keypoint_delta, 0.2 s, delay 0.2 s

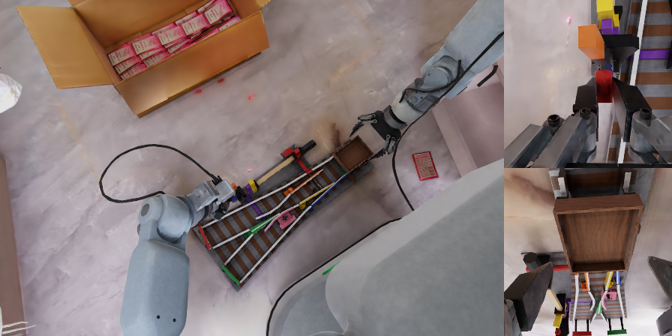R 305 976 310, -41 86 -30, 59 0 -81, 83. L -63 995 174, 38 87 31, 60 2 -80, 14. Camera 1089, 0 97 25, 100 0 0

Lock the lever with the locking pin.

R500500500498500504503500496 L505499504493500511509501489
